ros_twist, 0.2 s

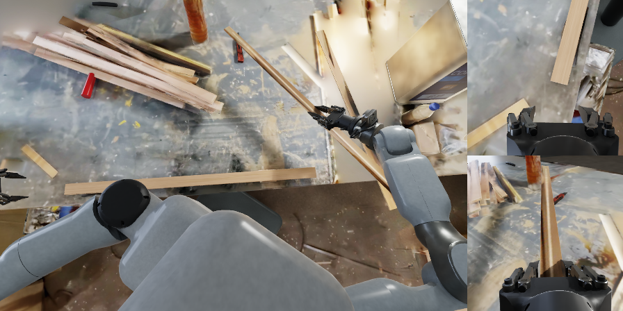R 614 -22 148, 20 79 -58, 97 -24 0, 36. L -216 674 161, 17 -13 -98, -60 -80 0, 72. Camera 111 12 972, 21 14 -97, 56 -83 0

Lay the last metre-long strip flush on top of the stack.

right_twist: {linear: {x: -0.043, y: 0.036, z: 0.014}, angular: {x: -0.01, y: -0.02, z: 0.18}}
right_gripper: {position: 0.000}
left_twist: {linear: {x: 0.000, y: 0.000, z: 0.000}, angular: {x: 0.00, y: 0.00, z: 0.00}}
left_gripper: {position: 0.072}
